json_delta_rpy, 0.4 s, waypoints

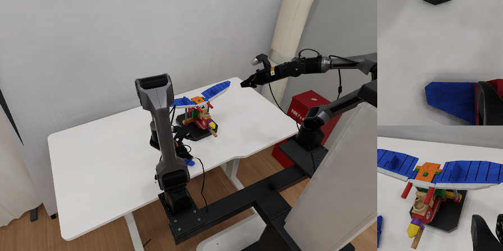R 265 -154 294, 68 42 -60, 39 -90 -19, 16. L 212 172 51, 26 -51 -82, -88 -47 2, 7. Camera -392 449 840, 66 -33 -68, -45 -89 0

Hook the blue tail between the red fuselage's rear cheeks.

{"right": {"position": {"x": -1.1, "y": -0.5, "z": 0.3}, "rotation": {"roll": -0.1, "pitch": 0.3, "yaw": 0.1}, "grip": 0.15}, "left": {"position": {"x": 3.6, "y": -1.8, "z": 2.0}, "rotation": {"roll": -0.6, "pitch": -0.8, "yaw": 0.0}, "grip": 0.00}}
